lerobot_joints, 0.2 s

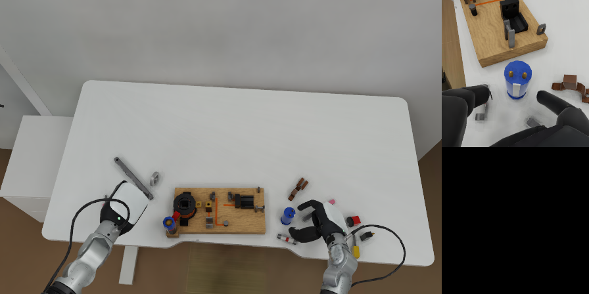R joints 4 -26 -20 15 -25 1 38, 332 -261 67, 27 64 -72, 93 -38 2, 55, tips -9 74 196, -14 148 199, -17 98 120, -37 101 116, -58 103 121. L joints -88 110 -107 -33 31 3 -9, 328 213 184, 42 20 -89, 73 -66 20, 46, tips -6 73 201, -4 134 206, 5 92 124, 26 97 121, 46 101 126. Camera -3 -30 1193, 45 0 -89, 0 -100 0
{"right_j1.pos": 3.9, "right_j2.pos": -26.2, "right_j3.pos": -19.6, "right_j4.pos": 14.6, "right_j5.pos": -25.4, "right_j6.pos": 1.3, "right_j7.pos": 38.0, "right_grip.pos": 56, "right_thumb_x.pos": -9.2, "right_thumb_y.pos": 73.6, "right_thumb_z.pos": 196.4, "right_index_x.pos": -13.6, "right_index_y.pos": 147.8, "right_index_z.pos": 198.9, "right_middle_x.pos": -16.9, "right_middle_y.pos": 97.9, "right_middle_z.pos": 120.2, "right_ring_x.pos": -37.5, "right_ring_y.pos": 100.9, "right_ring_z.pos": 116.2, "right_little_x.pos": -57.9, "right_little_y.pos": 102.8, "right_little_z.pos": 120.5, "left_j1.pos": -88.2, "left_j2.pos": 109.9, "left_j3.pos": -106.8, "left_j4.pos": -33.4, "left_j5.pos": 30.6, "left_j6.pos": 3.1, "left_j7.pos": -8.8, "left_grip.pos": 45, "left_thumb_x.pos": -5.6, "left_thumb_y.pos": 73.2, "left_thumb_z.pos": 200.9, "left_index_x.pos": -4.4, "left_index_y.pos": 134.0, "left_index_z.pos": 205.6, "left_middle_x.pos": 5.2, "left_middle_y.pos": 91.9, "left_middle_z.pos": 124.4, "left_ring_x.pos": 25.5, "left_ring_y.pos": 97.4, "left_ring_z.pos": 121.3, "left_little_x.pos": 45.5, "left_little_y.pos": 100.6, "left_little_z.pos": 125.9}

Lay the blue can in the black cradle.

{"right_j1.pos": 3.6, "right_j2.pos": -26.2, "right_j3.pos": -19.5, "right_j4.pos": 14.3, "right_j5.pos": -24.9, "right_j6.pos": 1.0, "right_j7.pos": 38.5, "right_grip.pos": 55, "right_thumb_x.pos": -9.1, "right_thumb_y.pos": 73.6, "right_thumb_z.pos": 196.4, "right_index_x.pos": -13.6, "right_index_y.pos": 147.8, "right_index_z.pos": 198.9, "right_middle_x.pos": -16.9, "right_middle_y.pos": 97.9, "right_middle_z.pos": 120.2, "right_ring_x.pos": -37.5, "right_ring_y.pos": 100.9, "right_ring_z.pos": 116.2, "right_little_x.pos": -57.9, "right_little_y.pos": 102.8, "right_little_z.pos": 120.5, "left_j1.pos": -85.8, "left_j2.pos": 107.7, "left_j3.pos": -109.6, "left_j4.pos": -43.0, "left_j5.pos": 31.0, "left_j6.pos": 26.0, "left_j7.pos": -14.2, "left_grip.pos": 52, "left_thumb_x.pos": -5.6, "left_thumb_y.pos": 73.4, "left_thumb_z.pos": 200.8, "left_index_x.pos": -4.4, "left_index_y.pos": 133.7, "left_index_z.pos": 205.5, "left_middle_x.pos": 5.2, "left_middle_y.pos": 91.9, "left_middle_z.pos": 124.4, "left_ring_x.pos": 25.5, "left_ring_y.pos": 97.4, "left_ring_z.pos": 121.2, "left_little_x.pos": 45.5, "left_little_y.pos": 100.6, "left_little_z.pos": 125.9}
